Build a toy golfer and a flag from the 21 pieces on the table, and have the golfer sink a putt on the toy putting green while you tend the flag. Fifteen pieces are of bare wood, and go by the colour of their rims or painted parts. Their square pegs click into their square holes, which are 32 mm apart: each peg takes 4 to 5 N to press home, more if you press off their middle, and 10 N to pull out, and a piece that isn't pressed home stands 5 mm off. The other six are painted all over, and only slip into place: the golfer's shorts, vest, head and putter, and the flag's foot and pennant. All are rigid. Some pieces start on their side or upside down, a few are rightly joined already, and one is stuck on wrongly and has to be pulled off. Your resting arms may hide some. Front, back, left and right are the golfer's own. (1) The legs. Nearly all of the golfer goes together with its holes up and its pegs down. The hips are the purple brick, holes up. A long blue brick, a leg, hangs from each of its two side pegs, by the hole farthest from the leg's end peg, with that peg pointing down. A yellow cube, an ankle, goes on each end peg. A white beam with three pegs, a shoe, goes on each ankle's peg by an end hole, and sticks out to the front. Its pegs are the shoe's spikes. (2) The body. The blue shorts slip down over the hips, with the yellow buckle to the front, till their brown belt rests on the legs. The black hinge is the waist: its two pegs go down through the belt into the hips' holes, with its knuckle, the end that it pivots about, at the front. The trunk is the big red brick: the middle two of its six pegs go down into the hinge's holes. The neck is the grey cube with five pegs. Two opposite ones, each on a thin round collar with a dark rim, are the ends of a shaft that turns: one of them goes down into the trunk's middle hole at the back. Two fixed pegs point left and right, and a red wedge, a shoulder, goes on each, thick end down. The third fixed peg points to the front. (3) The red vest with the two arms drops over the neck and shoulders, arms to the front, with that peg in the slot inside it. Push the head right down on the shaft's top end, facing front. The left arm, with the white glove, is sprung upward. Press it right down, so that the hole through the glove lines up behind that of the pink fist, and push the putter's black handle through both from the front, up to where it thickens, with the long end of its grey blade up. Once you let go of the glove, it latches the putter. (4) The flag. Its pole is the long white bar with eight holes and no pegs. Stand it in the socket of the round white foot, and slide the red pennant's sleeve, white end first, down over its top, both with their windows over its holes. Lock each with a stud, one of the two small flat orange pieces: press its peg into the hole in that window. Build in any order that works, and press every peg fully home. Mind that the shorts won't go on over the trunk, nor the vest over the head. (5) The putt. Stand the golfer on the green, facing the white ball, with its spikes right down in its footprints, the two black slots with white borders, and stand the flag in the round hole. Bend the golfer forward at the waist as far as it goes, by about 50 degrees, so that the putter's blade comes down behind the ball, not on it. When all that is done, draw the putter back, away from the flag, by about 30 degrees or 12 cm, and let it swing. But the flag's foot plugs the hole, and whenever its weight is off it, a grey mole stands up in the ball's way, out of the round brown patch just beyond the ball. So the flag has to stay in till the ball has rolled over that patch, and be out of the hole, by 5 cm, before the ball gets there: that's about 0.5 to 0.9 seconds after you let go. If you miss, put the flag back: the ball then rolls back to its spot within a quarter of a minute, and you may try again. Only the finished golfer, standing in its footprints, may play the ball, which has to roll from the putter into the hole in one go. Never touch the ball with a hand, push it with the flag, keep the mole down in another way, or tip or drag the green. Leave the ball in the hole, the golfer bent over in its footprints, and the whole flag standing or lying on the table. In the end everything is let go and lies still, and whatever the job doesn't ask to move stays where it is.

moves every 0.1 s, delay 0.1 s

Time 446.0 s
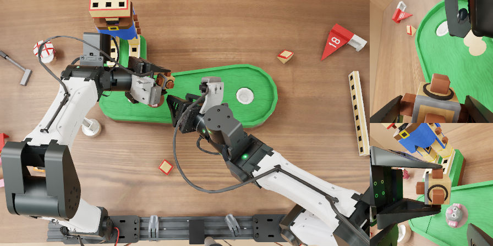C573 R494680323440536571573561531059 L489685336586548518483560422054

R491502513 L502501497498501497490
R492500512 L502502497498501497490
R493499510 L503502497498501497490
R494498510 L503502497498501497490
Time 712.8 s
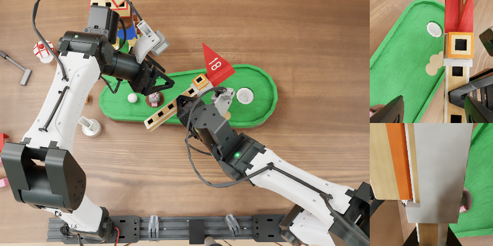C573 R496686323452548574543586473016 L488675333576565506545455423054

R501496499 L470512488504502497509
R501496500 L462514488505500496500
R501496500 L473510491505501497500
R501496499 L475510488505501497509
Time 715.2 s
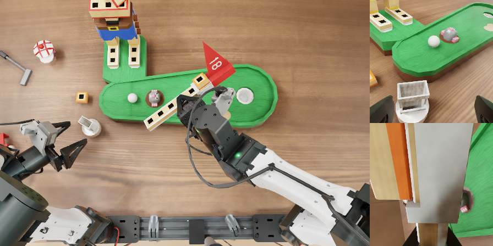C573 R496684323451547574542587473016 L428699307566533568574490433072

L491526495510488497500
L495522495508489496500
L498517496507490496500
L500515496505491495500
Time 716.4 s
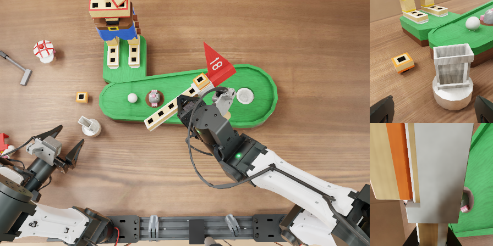C573 R496684323452547574542587473016 L421711310549522585585511448072

L512500497496499489500
L511500496498499492500
L510500496499500495500
L511500495499500495500
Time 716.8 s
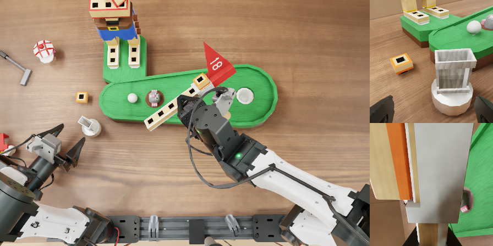C573 R496684323452547574542587473016 L421711310549522585586505449072

L510499496499500496500
L510499496499500496500
L510500496500501496500
L510501496500501496500
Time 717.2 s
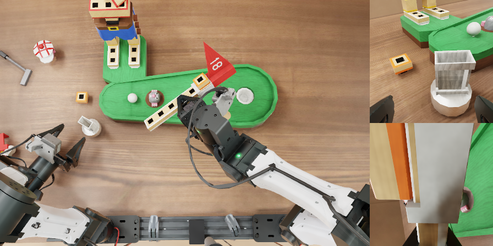C573 R496685323452547574542587473016 L421711310549522585586504450072

L510501496500501497500
L509501496
L509501496
L509501496
L509501496
L509501496
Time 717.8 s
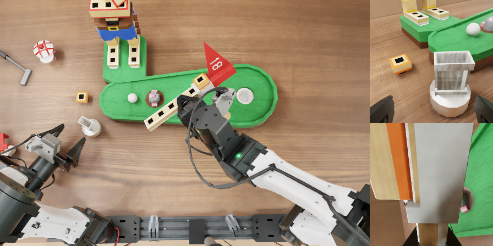C573 R496685323452547574542587473016 L422711310549521585586503450072

L508501497
L508501497
L508502497
L508502496
L508502496499500497500
L508502496
L508501496
L507501497
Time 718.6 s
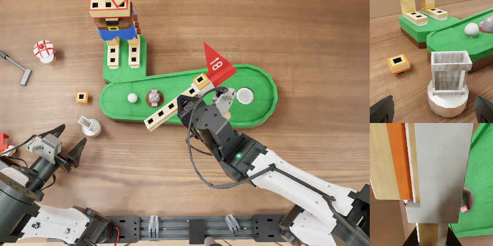C573 R496685323452547574542587473016 L422711310549521584586503449072

L506501497
L506501497
L511502499
L515503500500500497500
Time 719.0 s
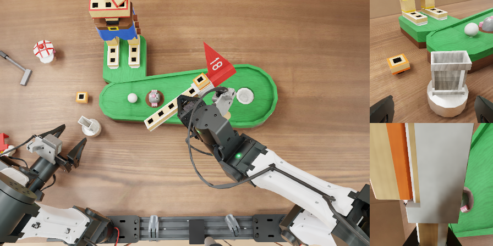C573 R496685323452547574542587473016 L422711310549521585586504449072

L518503499498500493500
L517502498495499490500
L516502498495499490500
L515502498496499491500
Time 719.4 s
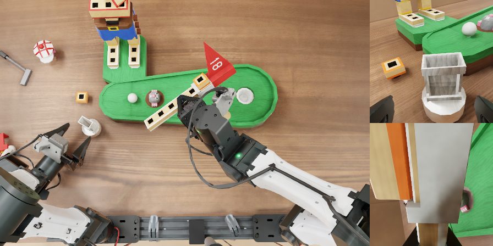C573 R496685323452547574542587473016 L426712311549520585586507449072

L515504498495499491500
L513504497495499492500
L511505496494499492500
L507505496495499494500
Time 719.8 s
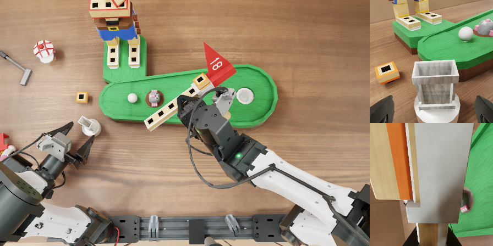C573 R496685323452547574542587473016 L428712312550519585586503449072

L506504496496499496500
L505504496497499497500
L505504496497499497500
L505504496497499498500
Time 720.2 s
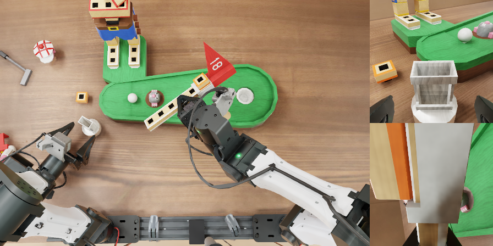C573 R496685323452547574542587473016 L428712312550519585586501449072

L505504496497499498500
L505504496498499498500
L505504496498500498500
L505504496497500498500
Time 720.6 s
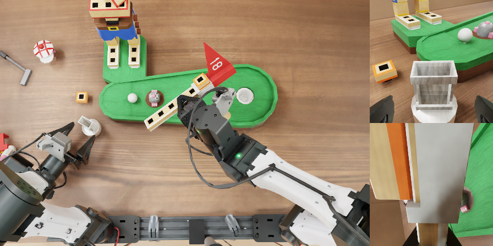C573 R496685323452547574542587473016 L428712312550519585586501449072

L505504497498500498500
L503503498
L503503498
L504503497
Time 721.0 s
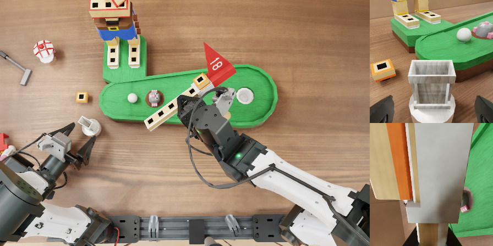C573 R496685323452547574542587473016 L428712312550519585586500449072

L504503497
L504503497
L504503497
L504503497
L504503497
L504503497
L504503497
L504503497
L503503498
L502502499
L502502499
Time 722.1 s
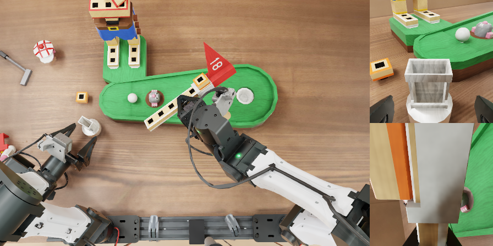C573 R496685323452547574542587473016 L429712311550519584586499449072

L502502499
L503503503
L505504507
L507506507496499496500
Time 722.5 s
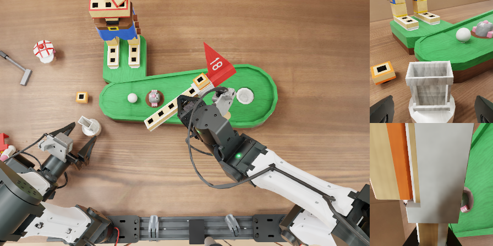C573 R496685323452547574542587473016 L429711313550518585585507448072

L507509504493498493500
L506508504493497493500
L505508505494497494500
L506509505493498493500
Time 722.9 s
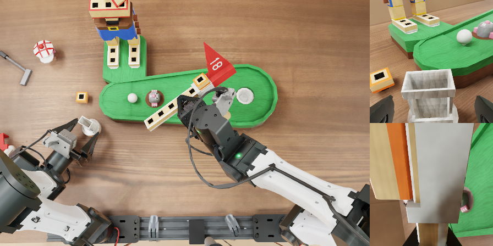C573 R496685323452547574542587473016 L431712315550518585585507448072

L505509504493498493500
L502507502495498495500
L501506500495498496500
L501505499496498497500
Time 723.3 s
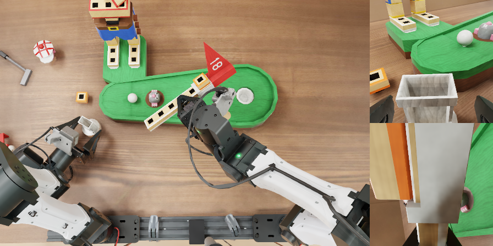C573 R496685323452547574542587473016 L432713316551518584585502448072

L501504500497498498500
L500504500497498498500
L500504499497499498500
L500504499497499498500
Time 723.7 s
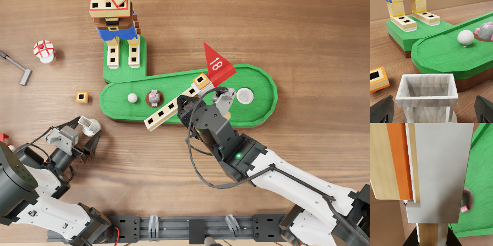C573 R496685323452547574542587473016 L432713316550519584586500449072

L500503500
L499502501
L499502501
L499502501
L499502501
L499502500
L499502501
L499502500
L499502500
L499502500
L500502500
L500502500
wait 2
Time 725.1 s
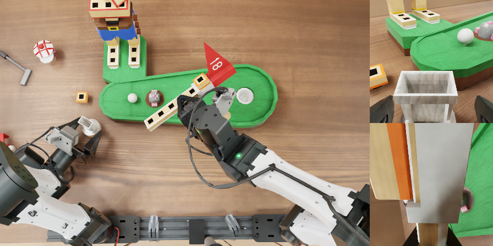C573 R496685323452547574542587473016 L432714316550520584586500449072

hold
hold
hold
hold
hold
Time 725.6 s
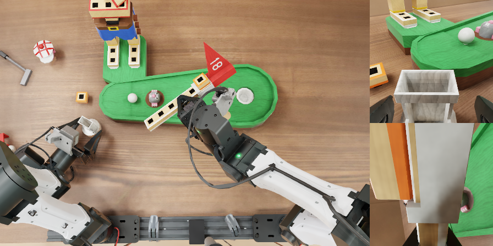C573 R496685323452547574542587473016 L432714316550520584586499449072

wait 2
L497499502
L495498503501499501500
L494498503
L497499502
L500501500500500500500
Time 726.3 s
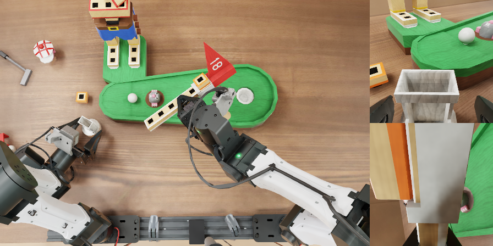C573 R496685323452547574542587473016 L432714316549520585586500450072

hold
hold
hold
hold
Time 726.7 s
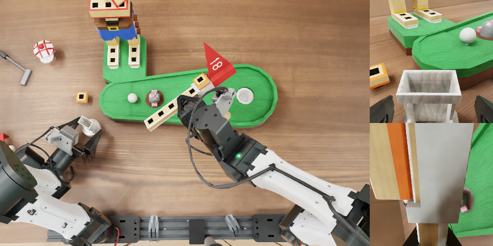C573 R496685323452547574542587473016 L432714316549520585586500450072

hold
hold
hold
L500500500500500500460
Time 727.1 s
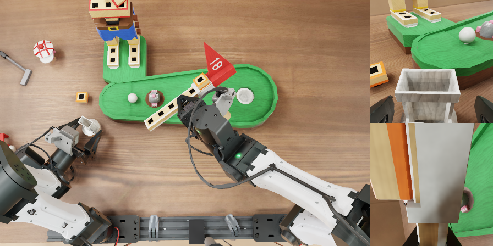C573 R496685323452547574542587473016 L432714316549520585586499450072

L500500500500500500460
L500500500500500500475
L500500500500500500488
L500500500500500500488
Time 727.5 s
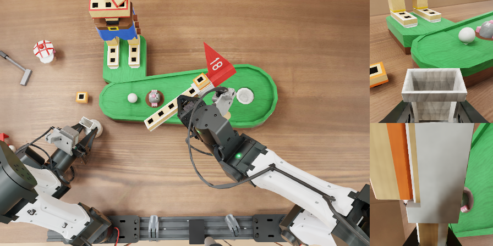C573 R496685323452547574542587473016 L432714316549520585586499450038

L500500500500500500488
R495503501496493498490 L498485502501500501490
R490506502492486496490 L497470503501500502490
R483503504489480497490 L496463505502500505490
R474496506490476499490 L493460508505501508490
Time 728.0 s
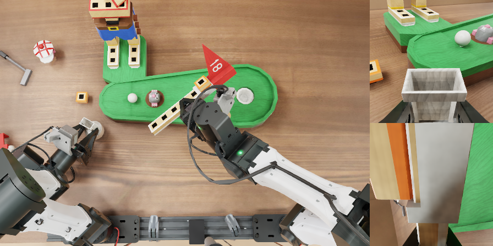C573 R497688323450556566549581468016 L433710315550523584587492451038

R471498503489473499490 L497468506502502507490
R471500501488472499490 L502474503500502506490
R472500501488472499490 L506477501498503506490
R472499502489471500490 L506478500496503505490
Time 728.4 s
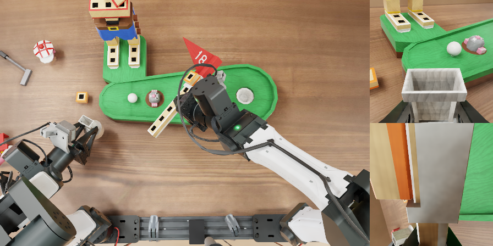C573 R493690324442567547559574467016 L436706313552528581586485451038

R473499502490471501490 L507477500494503505490
R473499502490472501490 L508475500494503505490
R474499502489472501490 L511474498492503504490
R474498503489472502490 L512474497489503502490
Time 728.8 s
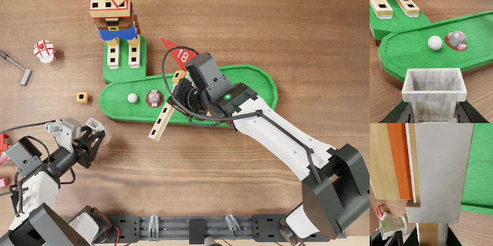C573 R489693324439577520571564471016 L442703309556539573583472451038

R475499505490473503490 L514473496487503501490
R476499505491473504490 L515472496486503500490
R477500505491474504490 L516472495485502499490
R477501506491475504490 L517472494484502499490
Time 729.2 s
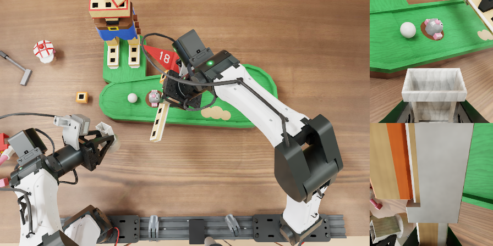C573 R484694324443581488582555481016 L451698303563553556577455456038

R480501507494480506490 L513475497487501499490
R483501506496484507490 L508478500490499500490
R486500504496487506490 L507480501492499499490
R487500504496489506490 L508480501493499499490
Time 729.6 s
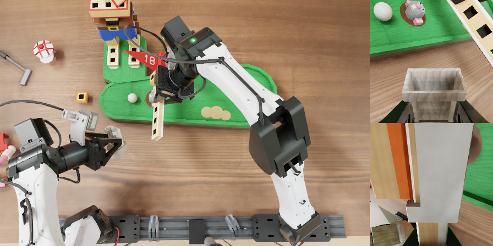C573 R481695325447580472585552491016 L456694299566561543575445463038

R488502504497492506490 L509481501493500498490
R491503502497495506490 L509482501492500498490
R492501501497498505490 L509483501491500497490
R493500501497499505490 L510483501490500497490
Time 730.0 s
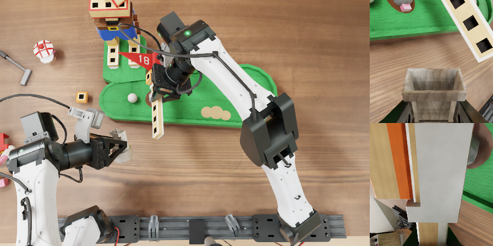C573 R479695326448579469584554496016 L461692296569565533573438470038

R493501501497499505490 L514479498487500496490
R494502501497499504490 L519475495484501495490
R494502501497499504490 L522473494482501494490
R494502501497500504490 L524474494482500493490
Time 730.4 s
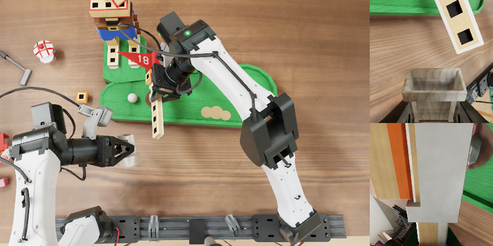C573 R479695326448579469584554496016 L466688292572567518569430480038

R494502501497500504490 L525478494481500493490
R495502500496500504490 L526480493480500492490
R495502500496500504490 L522484496483499492490
R495502500496500504490 L519487498487498493490
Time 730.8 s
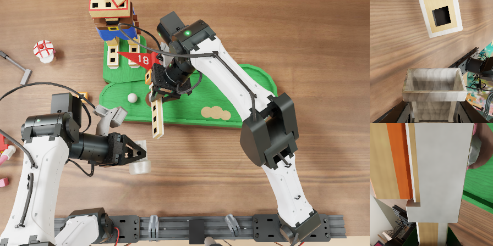C573 R479695326448579469584554496016 L475685286576564495564424499038

R495502500496500504490 L517488499490498494490
R495502500496500504490 L516489499490498494490
R496503501497500503490 L519491497487499493490
R497503502 L520492495485500492490
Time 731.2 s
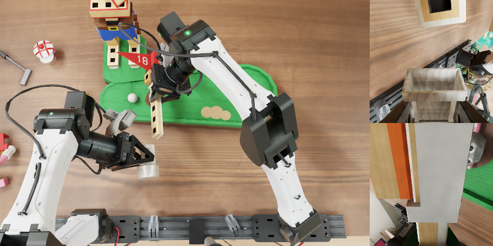C573 R479695325446577467583556495016 L479685284578561486563422509038

R497500502 L518492496487499493490
R497498502 L516492503490498494490
R498498502 L514492508492498494490
R498499502 L511492509495498494490
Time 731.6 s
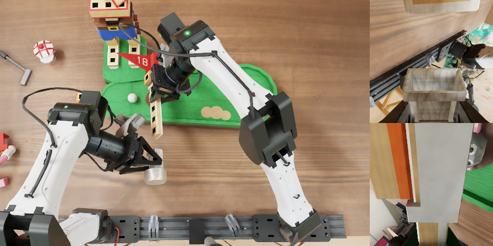C573 R478696325446577466583556494016 L484686281579556475561423521038

R498499502 L508491513500498495490
R498499502 L506490516503498496490
R498499502 L505491518503498496490
R498499502 L504492518503498496490
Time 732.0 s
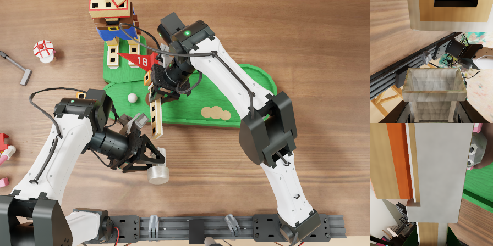C573 R478696325445577466583556494016 L484687283580554473560424524038

R498499502 L503492518504499496490
R498499502 L503491515504499496490
L504490513505499496490
L504490510506499496490
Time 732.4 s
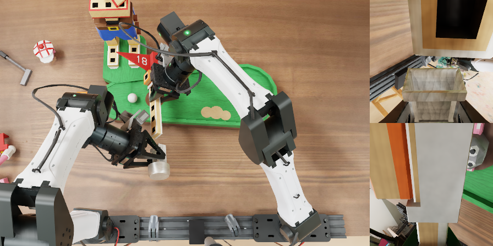C573 R478695326445576466582557495016 L485688285580554472560424525038

L503490510506499496490
L503490510505499496490
L503489510505499496490
L503489510505499496490
L504490509505499496490
L504490509505499496490
L503490509505499496490
L503490509505499496490
L503490509505499496490
L503490509505499496490
L503490509505499496490
L504490509505499496490
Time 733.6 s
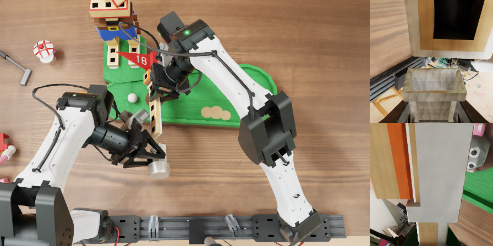C573 R478695326445576466582557495016 L485687285580553473559424525038

L503491507505499497490
L502494505503499498490
L502495504503500498490
L502495504503500498490
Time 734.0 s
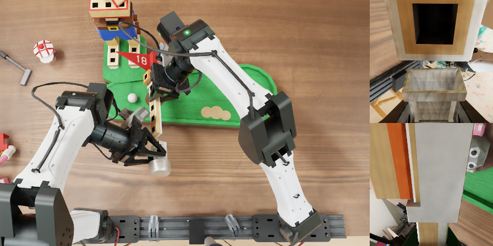C573 R478695326445576466582557495016 L485686286581553474558422524038

L501495504503500498490
L501495504503500499490
L501495504503500499490
L501496503
L501496503
L501496503
L501496503
L500498505502498499490
L499499508503497499490
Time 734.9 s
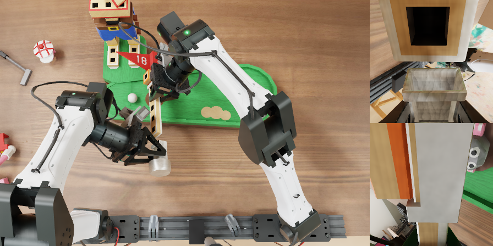C573 R478695326445576466582557495016 L485686287581553475558422523038

L499499508502497499490
L498500508501497499490
L498501509501496499490
L498501509501496499490
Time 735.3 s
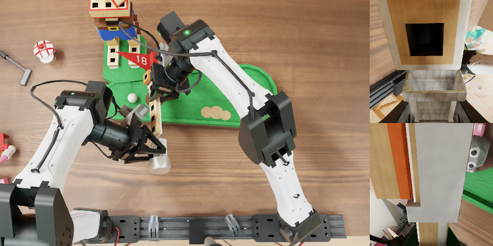C573 R478695326445576466582557495016 L485687289582553477557421521038

L499500506499497500490
L499500504498497500490
L499500503498498500490
L499500503
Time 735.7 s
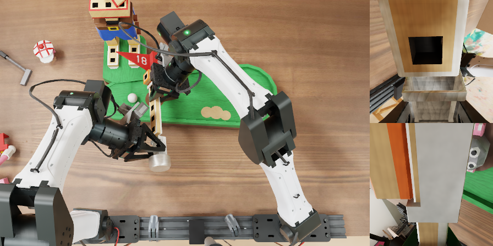C573 R478695326445576466582557495016 L485687290582553478557421521038

L499500503
L499499503
L499499503
L499499503
L499499503
L500499503
L500499502
L500499502
L500499502
L500499502
L500499502
L500499502
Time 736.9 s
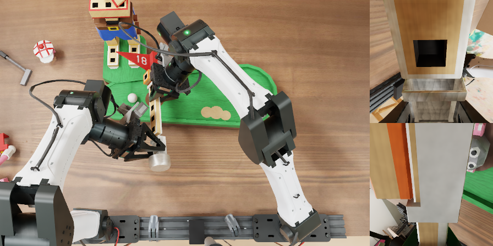C573 R478695326445576466582557495016 L485687290582553478557421522038

L500499502
L500499502
hold
hold
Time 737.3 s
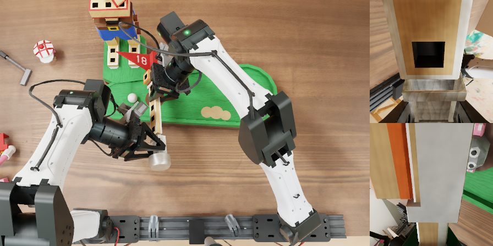C573 R478695326445576466582557495016 L485687290582553479557421523038

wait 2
L499501503
L498502506500499499490
L498502506
L499502506
L499501506
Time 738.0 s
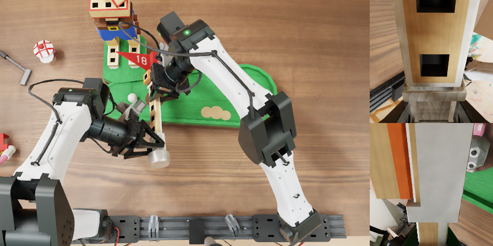C573 R478695326445576466582557495016 L484687292583552480556421525038

L499501505
L499500503
L500500500
hold
